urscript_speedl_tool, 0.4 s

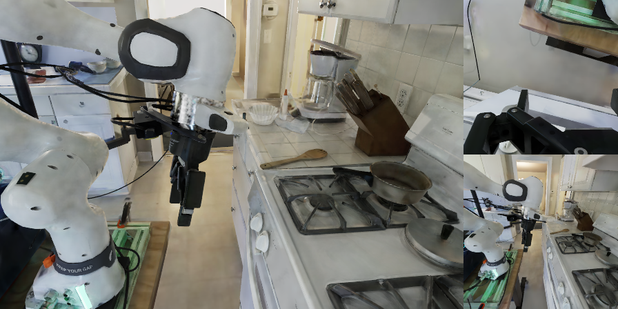R -94 349 411, -20 94 -28, -34 20 92, 83. Camera 509, 1 48 88, 100 -1 0

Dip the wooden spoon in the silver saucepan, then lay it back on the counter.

speedl(in_tool([-0.098, 0.086, -0.053, -0.04, -0.11, -0.03]), a=5)
rq_move(0)
